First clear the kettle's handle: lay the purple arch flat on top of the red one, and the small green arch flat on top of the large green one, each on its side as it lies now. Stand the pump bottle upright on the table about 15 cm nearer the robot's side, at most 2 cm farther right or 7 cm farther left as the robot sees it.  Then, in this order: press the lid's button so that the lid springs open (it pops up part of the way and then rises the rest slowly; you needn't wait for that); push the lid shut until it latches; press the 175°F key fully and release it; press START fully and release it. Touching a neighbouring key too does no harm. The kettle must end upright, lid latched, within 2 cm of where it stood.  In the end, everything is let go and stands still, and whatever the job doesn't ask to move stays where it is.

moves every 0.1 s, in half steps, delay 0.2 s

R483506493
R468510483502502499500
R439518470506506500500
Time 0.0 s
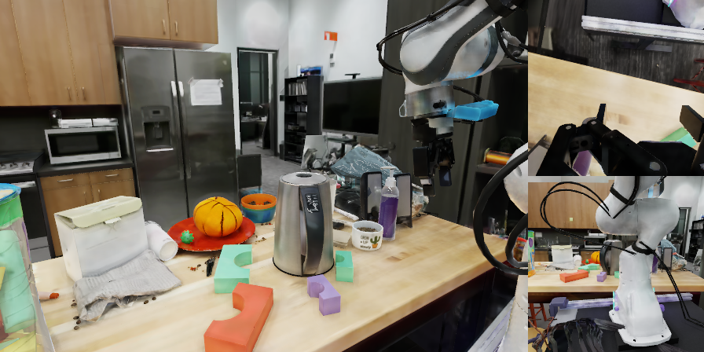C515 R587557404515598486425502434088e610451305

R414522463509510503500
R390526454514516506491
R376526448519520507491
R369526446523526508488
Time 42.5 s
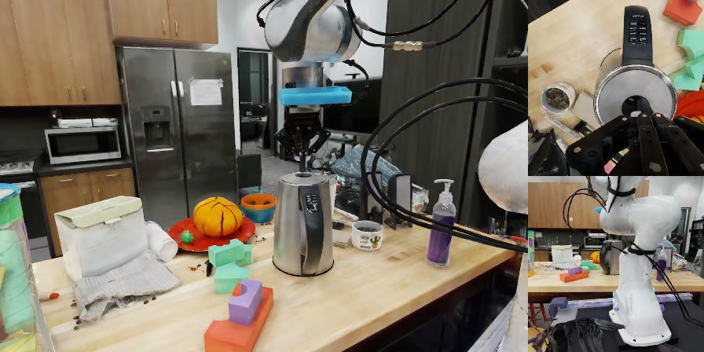C515 R516546418501600498400501495000e578446322

R527512408506500505500
R519520446504500505500
R510520476502500508500
R499516496502500508500
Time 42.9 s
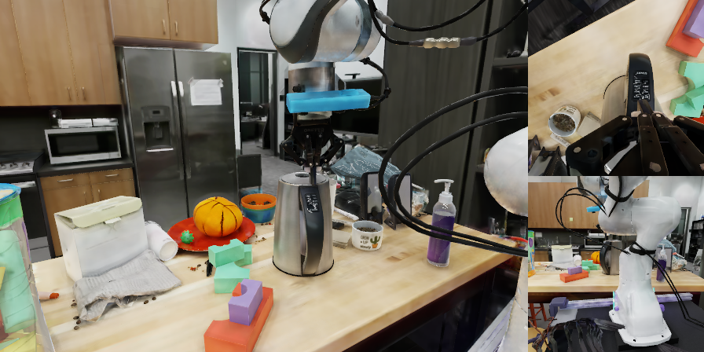C515 R521549400504600499400504494000e581449305

R490512503500500508500
R486502502500498508500
R482494501500498508500
R482488501501498510500
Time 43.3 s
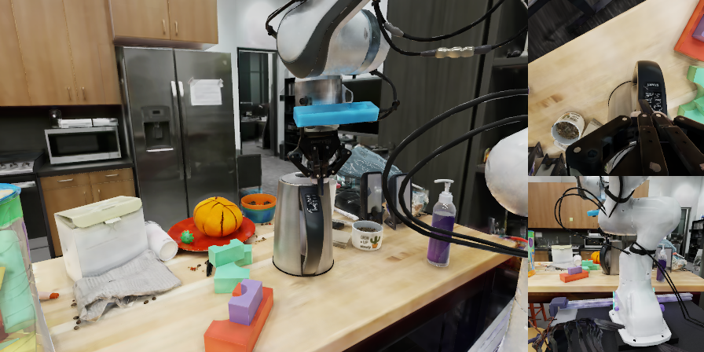C515 R523553399504600500400504495000e582450303

R482486501501498510500
R484486501500498508500
R484486501502498508500
R486486502502498508500
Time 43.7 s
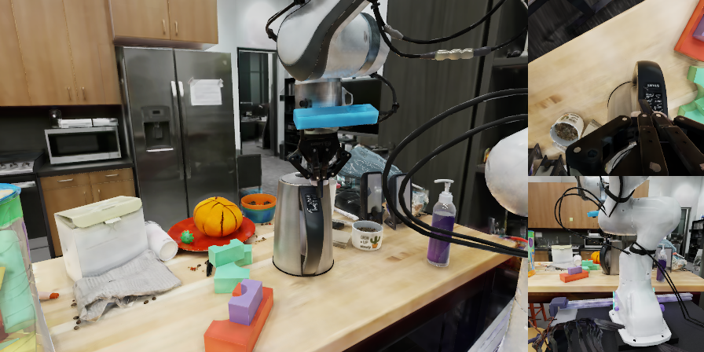C515 R522554399503600499400503495000e582450303

R490488501
R496488499
R500492500
R502494499
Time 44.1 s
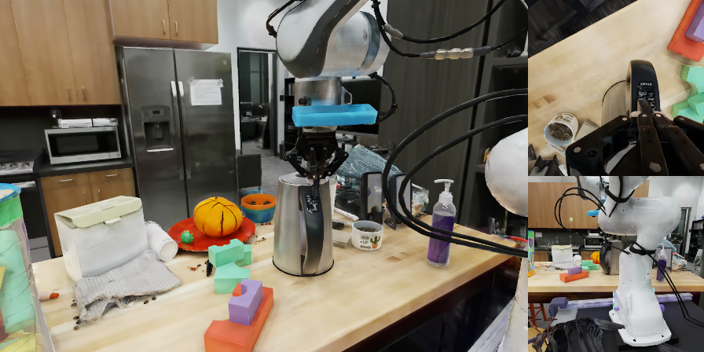C515 R520553399500600500400500495000e582450303

R504498499
hold
R503502497
R503502497
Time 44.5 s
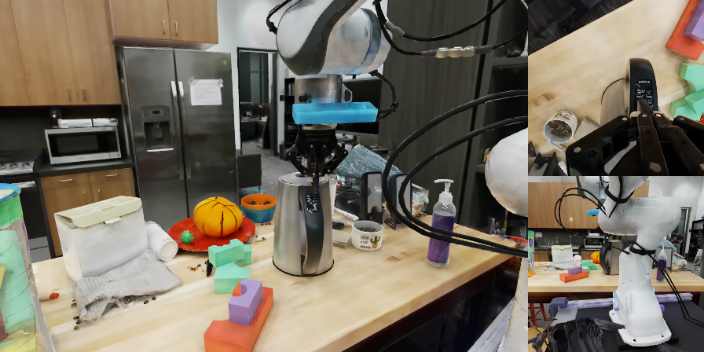C515 R520552399500600501400500494000e582450302

R503502497
R503502497
R503502497
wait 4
R500504500
R501508502
R499512502
R499516504
R497514505
R494512508
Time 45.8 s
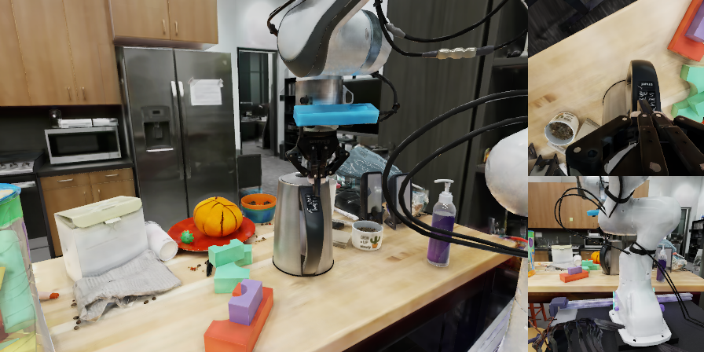C515 R521553399500600500400500495000e582450302

R492508509
R492508509
R492506509
R492506509
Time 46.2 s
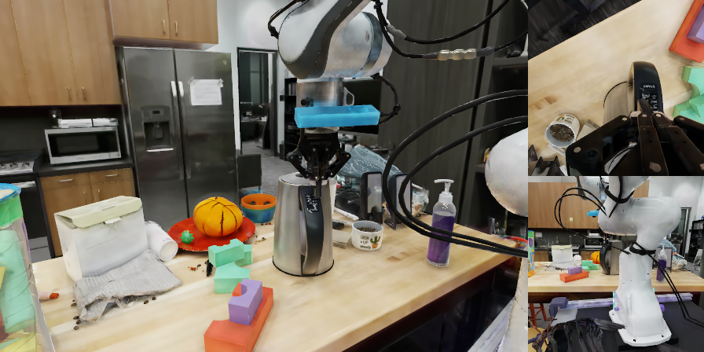C515 R521554399501600500400500495000e582450302

R492506509
R492506509
R494504506
R494504506
R495504506
R497506505
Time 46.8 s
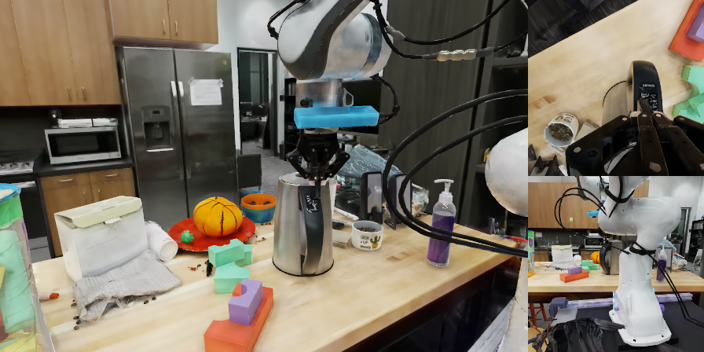C515 R521554399500600500400500495000e582450302

R499506502
R499506502
R499506502
R499506502
R499506502
R499506502
R499506502
R499506502
R499506502
R498486492
R496468480
R493476456
R491486430
R496500426
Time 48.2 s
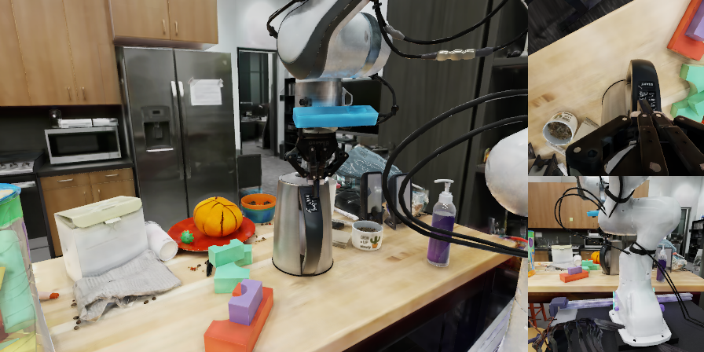C515 R519553399499600501400499494000e582450302

R505512434
R513516459500504494500
R515516479501506496500
R511514495501506498500
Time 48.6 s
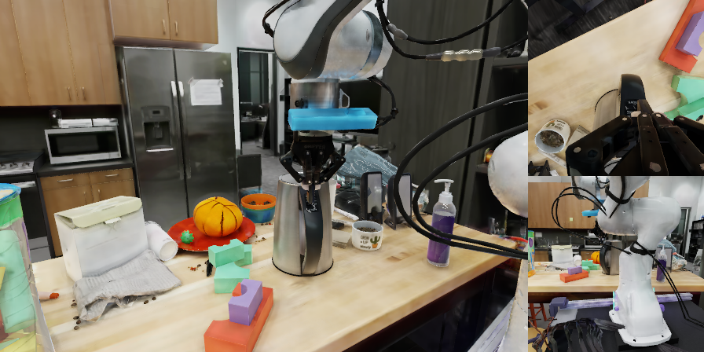C515 R517555391499600500400499492000e584451299

R509514503
R507510504
R506504500
R504500499
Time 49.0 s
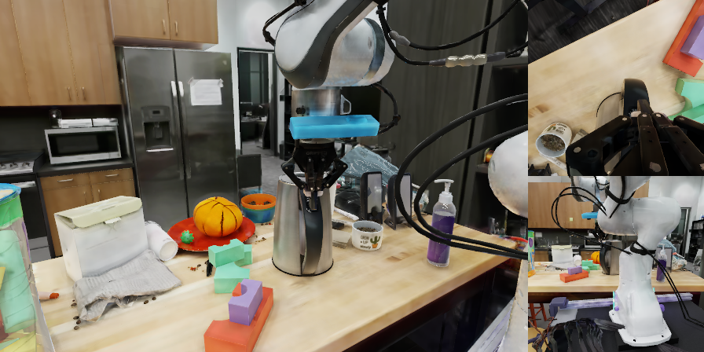C515 R518558391500600500400500492000e584452299

R503498497
R505496496
R505496496
R505496496
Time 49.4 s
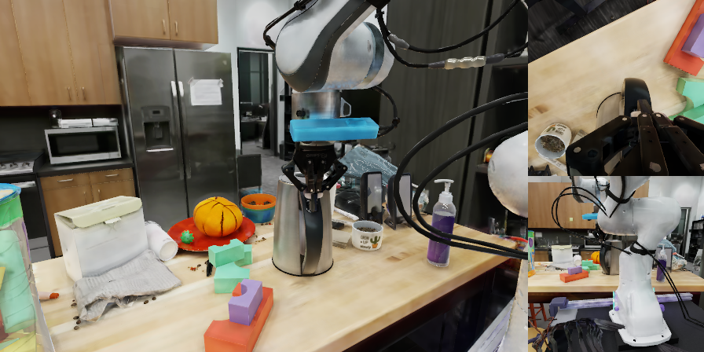C515 R518558392500600500400500493000e583451300

R505496496
R505496496
R505496496
R505496496
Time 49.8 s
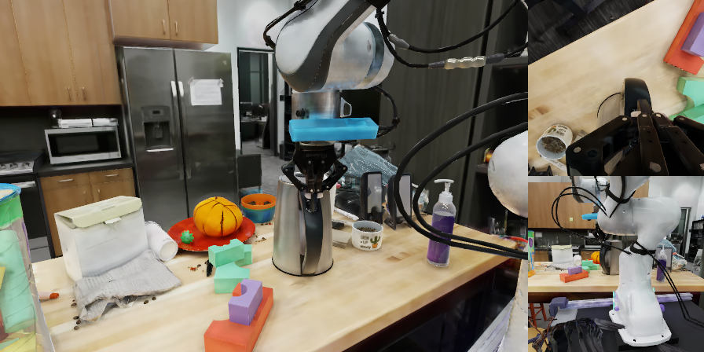C515 R518558392500600500400500494000e583451299

R505496496
R505498494
R505504496
R503508497
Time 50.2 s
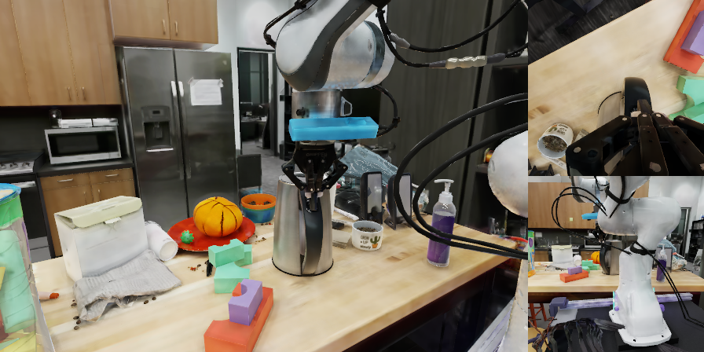C515 R518558392500600501400500495000e584452299

R502512499
R501514502
R497512503
R495508506
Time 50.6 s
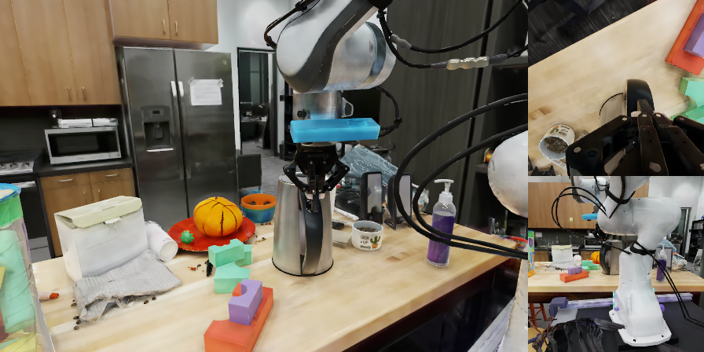C515 R519559391501600501400501495000e584452298

R494506506
R494506508
R494506508
R494506508
R494506508
R494506508
R495504506
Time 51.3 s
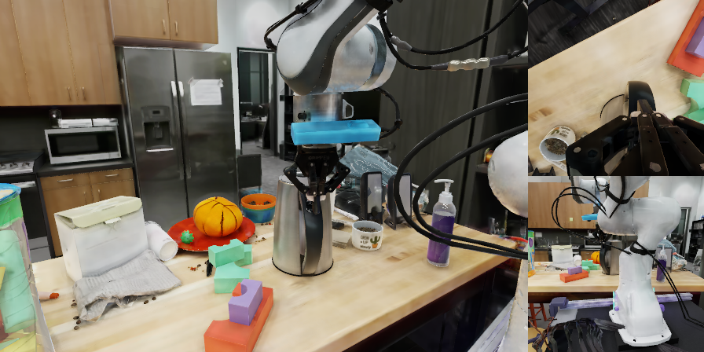C515 R519559391501600500400501495000e584452298

R495502506
R497502505
R497502505
R497502505
R497502505
R497502505
R497502505
R497502505
R497502505
R497502505
R497486497
R497470490
R498440480498500501540
R499412469498500501540
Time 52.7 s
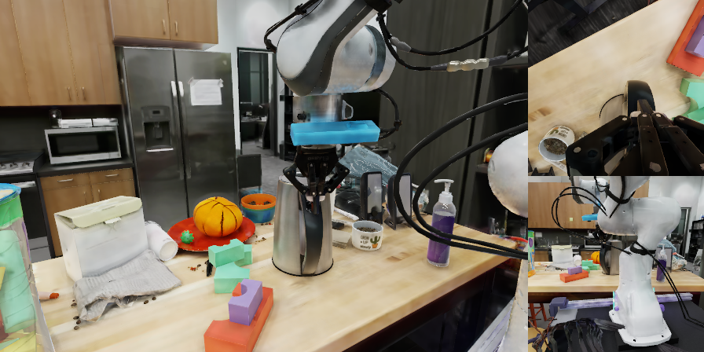C515 R519559391501600501400501495000e584452298

R504392459498500501540
R509384453499498498540
R513394454501498498540
R517410459501498496540
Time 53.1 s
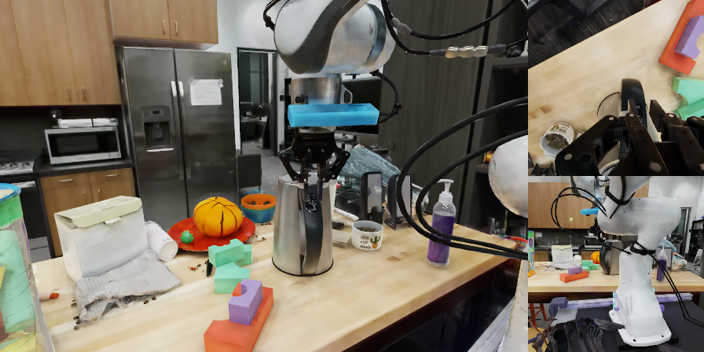C515 R517549389499600500400499495033e586454295

R517438468501500496540
R518460476499500496536
R517476480497500497526
R517482480496500495517
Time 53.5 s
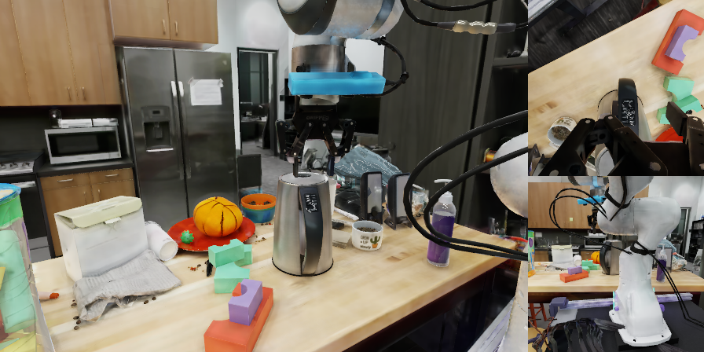C515 R517540387498600502400498495067e589456290

R517482480496500495507
R515482481496498495500
R512484484
R507486488
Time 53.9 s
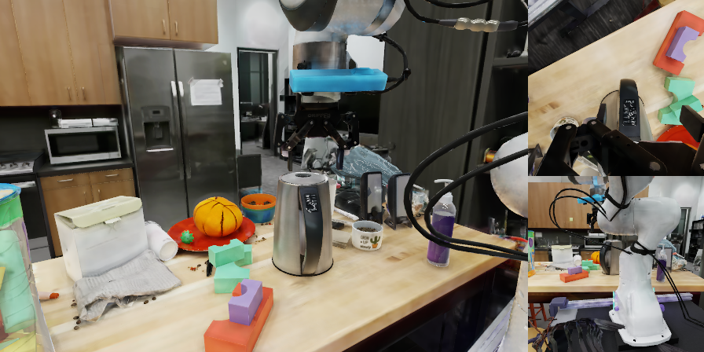C515 R518539386500600501400500495088e589457289

R504492493
hold
hold
hold
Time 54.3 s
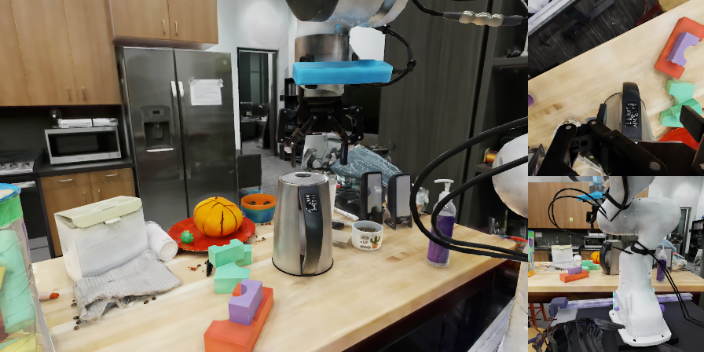C515 R519537384500600500400500494088e591457288

R501504502
R501504502
R501504502
R501504502
R501504502
R501504502
R501504502
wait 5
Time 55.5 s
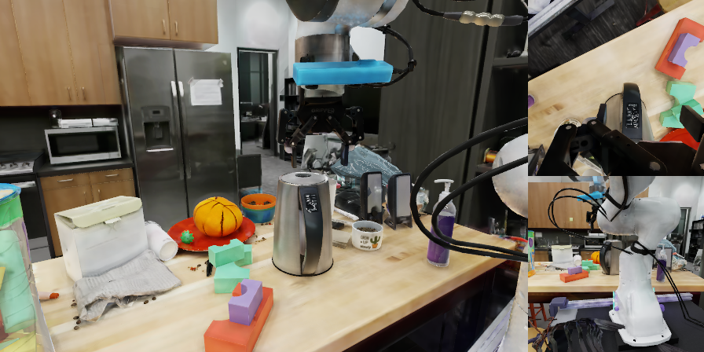C515 R519538384501600500400501494088e591457288

hold
hold
hold
hold
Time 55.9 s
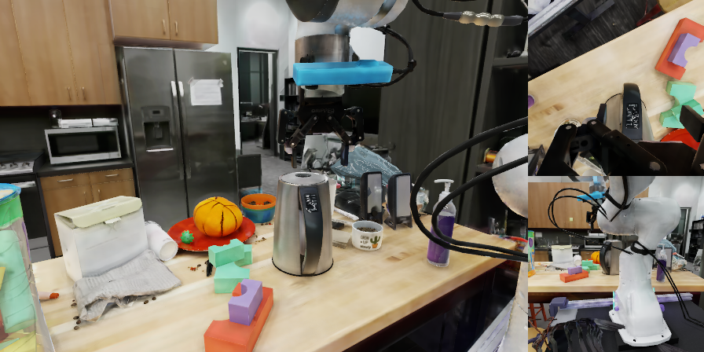C515 R519538384501600500400501494088e591457288

hold
hold
hold
hold
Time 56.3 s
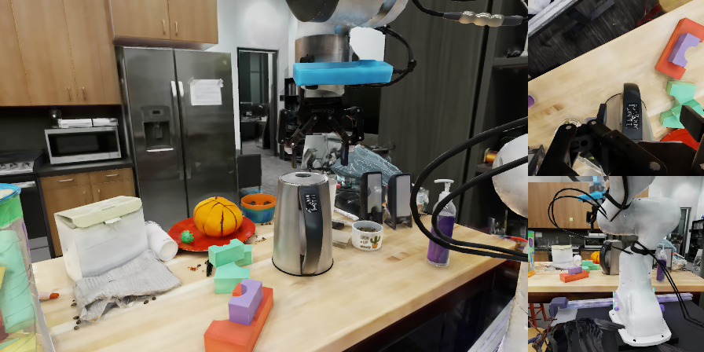C515 R519538384501600500400501494088e591457288

done
